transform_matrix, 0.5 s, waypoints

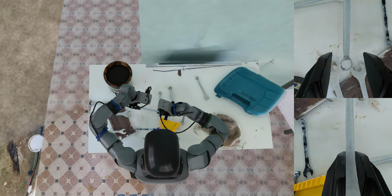R 251 -15 68, 15 69 -71, 96 -26 -5, 12. L 278 82 112, -11 -32 -94, -97 26 3, 40. Camera -24 59 1109, 32 -1 -95, -3 -100 0
right matrix: 0.219 0.964 0.150 0.251 0.679 -0.261 0.686 -0.015 0.700 -0.048 -0.712 0.068; gripper: 0.012
left matrix: -0.231 -0.967 -0.111 0.278 -0.912 0.255 -0.322 0.082 0.339 0.027 -0.940 0.112; gripper: 0.040

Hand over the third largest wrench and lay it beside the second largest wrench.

right matrix: 0.193 0.965 0.177 0.258 0.669 -0.262 0.696 -0.014 0.718 -0.016 -0.696 0.076; gripper: 0.000
left matrix: -0.233 -0.967 -0.101 0.281 -0.909 0.254 -0.331 0.079 0.346 0.014 -0.938 0.116
